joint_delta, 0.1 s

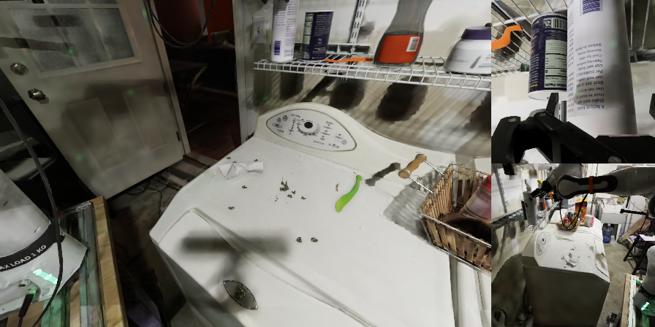R joints 24 11 -23 -89 6 152 -2, 798 37 473, 80 4 -60, -5 100 1, 89. Camera 284 -527 444, 44 67 -60, 82 -57 -4

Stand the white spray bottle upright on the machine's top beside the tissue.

R471579511609540466477500
